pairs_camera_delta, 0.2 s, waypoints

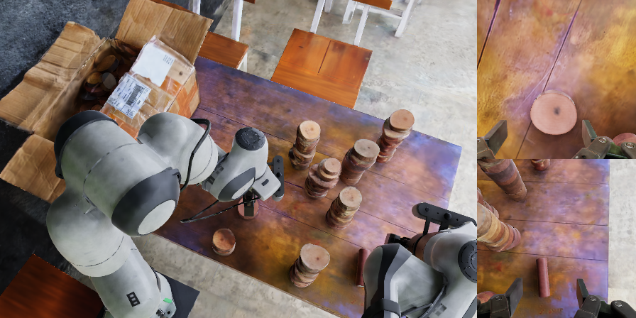R 403 210 1049, 7 13 99, 94 31 -11, 66. L 31 118 1308, 1 48 88, -2 88 -48, 88. Camera 1269, 0 -47 -88

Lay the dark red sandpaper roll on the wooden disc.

R: position x=-6 y=+21 z=+41 rotation rx=+0.9 ry=+2.8 rz=-0.5 grip=+1 | L: position x=-33 y=-13 z=-29 rotation rx=+0.2 ry=-0.6 rz=+0.4 grip=-1
